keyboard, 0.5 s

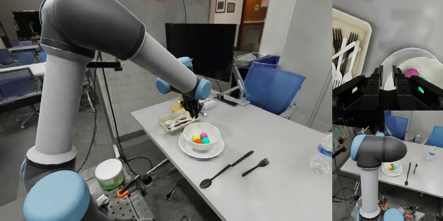R 123 456 750, 21 98 5, 74 -13 -66, 18. Camera 575, -3 49 87, 100 5 0

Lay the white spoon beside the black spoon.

> a54 f28 w65 k1 q3 j3 x1
